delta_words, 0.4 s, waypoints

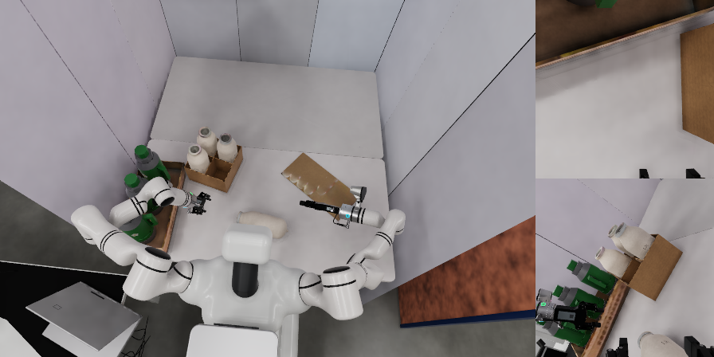R 175 1122 469, -87 33 36, 46 81 37, 63. L -226 1206 492, 26 93 26, 39 -35 85, 45. Camera 1354, 2 89 46, 100 -2 0

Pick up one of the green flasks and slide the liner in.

R right 0 L left 43 up 4 away 26 tipaway 2 ccw 7 tipleft 24 close 1
